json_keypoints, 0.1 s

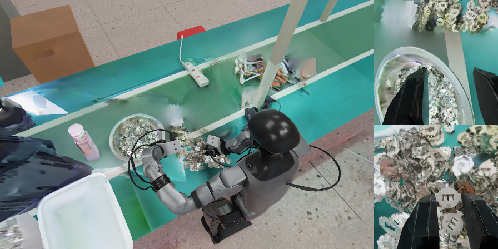R 239 82 39, 45 58 -67, 79 -61 0, 20. L 276 267 178, 45 -47 -76, -83 10 -55, 36. Camera -172 379 1050, 49 -23 -84, -43 -90 0
{"right": {"points": [185.3, 11.8, 119.5, 223.3, 94.3, 38.6, 255.3, 69.6, 38.5]}, "left": {"points": [221.8, 323.2, 269.6, 253.2, 270.2, 162.9, 299.3, 264.6, 193.8]}}

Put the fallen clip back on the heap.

{"right": {"points": [185.1, 12.0, 118.7, 217.7, 98.7, 37.9, 260.0, 66.1, 37.6]}, "left": {"points": [222.0, 323.2, 269.6, 253.2, 270.0, 162.9, 299.4, 264.5, 193.9]}}
